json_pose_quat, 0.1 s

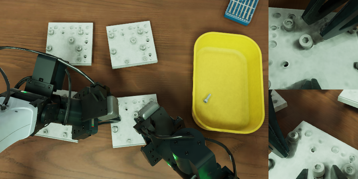R 277 -26 69, 63 57 -53, 66 -75 -3, 19. L 280 38 48, -2 -80 -60, -99 -6 11, 0. Camera 142 4 712, 30 -2 -95, 0 -100 2
{"right": {"position": [0.277, -0.026, 0.069], "rotation": [0.182, -0.821, -0.303, -0.448], "gripper": 0.019}, "left": {"position": [0.280, 0.038, 0.048], "rotation": [0.341, 0.668, -0.594, 0.291], "gripper": 0.000}}

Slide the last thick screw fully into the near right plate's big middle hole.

{"right": {"position": [0.280, -0.027, 0.103], "rotation": [0.168, -0.824, -0.301, -0.450]}, "left": {"position": [0.279, 0.044, 0.036], "rotation": [0.326, 0.683, -0.593, 0.274]}}
